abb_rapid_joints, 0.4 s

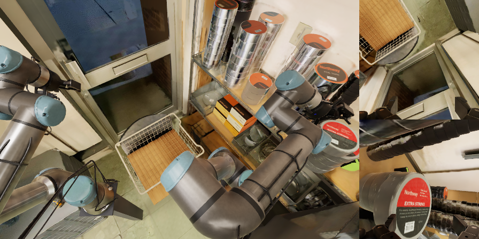R joints 39 -127 130 -132 -134 130, 168 -655 301, -27 -79 -55, -17 -53 83, 87. L joints 72 -125 112 -103 -82 -15, 378 418 305, 46 1 -89, 1 100 2, 88. Camera -162 -43 889, 54 -2 -84, -3 -100 0
T_ROB_R: MoveAbsJ [38.7,-127.0,129.6,-131.9,-134.1,130.4], vmax, fine, tool0;
T_ROB_R: g_MoveTo 87.1;
T_ROB_L: MoveAbsJ [72.2,-125.3,112.4,-102.9,-81.5,-15.2], vmax, fine, tool0;
T_ROB_L: g_MoveTo 87.6;

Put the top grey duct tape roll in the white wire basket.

T_ROB_R: MoveAbsJ [45.2,-124.3,137.1,-143.8,-142.3,132.2], vmax, fine, tool0;
T_ROB_R: g_MoveTo 87.6;
